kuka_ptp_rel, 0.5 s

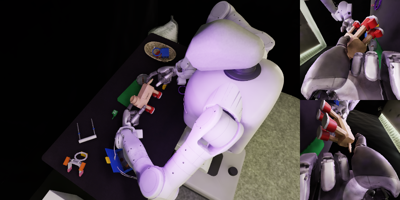R joints 94 -45 -40 119 -5 -47 17, 369 3 178, 11 97 -24, -81 22 55, 82, tips -61 -47 201, -60 -147 201, -25 -77 96, -5 -81 91, 14 -87 80. L joints 34 -57 29 85 -46 24 22, 368 133 126, -27 -96 3, 79 -23 -56, 54, tips -48 64 200, -49 131 199, -22 72 103, -2 75 100, 16 82 87. Camera 62 534 1045, 27 -43 -86, -85 -53 0

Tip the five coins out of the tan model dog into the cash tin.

R: PTP_REL {A1 -1.16, A2 2.57, A3 1.26, A4 -1.21, A5 1.05, A6 -1.37, A7 -0.09}
R: GRIP(84.6)
L: PTP_REL {A1 0.00, A2 -0.18, A3 -0.06, A4 0.19, A5 0.11, A6 -0.05, A7 -0.01}
L: GRIP(39.3)
